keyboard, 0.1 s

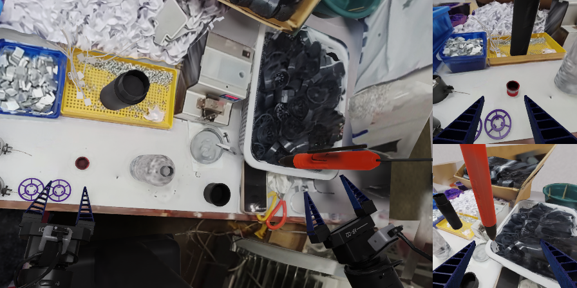R 511 535 -47, -30 26 92, 95 0 31, 103. L 23 743 -48, 19 32 93, 98 0 -21, 64. Camera 803, 43 90 6, 90 -43 0

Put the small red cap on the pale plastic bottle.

L> d3 f7 w2 i1 x7
